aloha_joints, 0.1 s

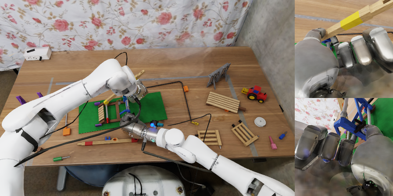R joints -46 -40 -49 -108 -153 9 -14, 505 55 59, 96 15 -25, 13 -99 -12, 11, tips -39 -155 236, -39 -174 237, -19 -147 138, 2 -149 134, 22 -157 126. L joints -7 25 70 -98 124 -79 -6, 617 65 145, 90 32 -30, 4 -75 -66, 12, tips -67 158 223, -69 181 224, -35 155 127, -17 158 124, 2 165 116. Camera 33 -8 896, 56 -3 -83, -6 -100 0
[-0.121, 0.432, 1.220, -1.715, 2.163, -1.385, -0.109, 0.13, -0.067, 0.158, 0.223, -0.069, 0.181, 0.224, -0.035, 0.155, 0.127, -0.017, 0.158, 0.124, 0.002, 0.165, 0.116, -0.808, -0.697, -0.862, -1.891, -2.667, 0.160, -0.236, 0.12, -0.039, -0.155, 0.236, -0.039, -0.174, 0.237, -0.019, -0.147, 0.138, 0.002, -0.149, 0.134, 0.022, -0.157, 0.126]

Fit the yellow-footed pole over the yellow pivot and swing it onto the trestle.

[-0.161, 0.394, 1.277, -1.660, 2.112, -1.380, -0.155, 0.00, -0.068, 0.158, 0.223, -0.068, 0.180, 0.224, -0.035, 0.155, 0.127, -0.017, 0.158, 0.124, 0.002, 0.165, 0.116, -0.808, -0.697, -0.861, -1.890, -2.666, 0.158, -0.237, 0.00, -0.039, -0.155, 0.236, -0.039, -0.174, 0.237, -0.019, -0.147, 0.138, 0.002, -0.149, 0.134, 0.022, -0.157, 0.126]
